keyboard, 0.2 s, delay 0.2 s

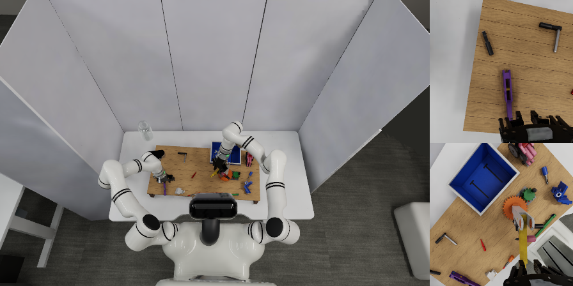R 37 1216 517, -18 97 -15, 66 1 -75, 21. L -244 1359 506, 8 99 8, 99 -9 11, 22. Camera 1510, 2 87 48, 100 -2 0

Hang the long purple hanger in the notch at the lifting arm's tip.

R> x1 L> a4 f1 w1 k1 j1 x1
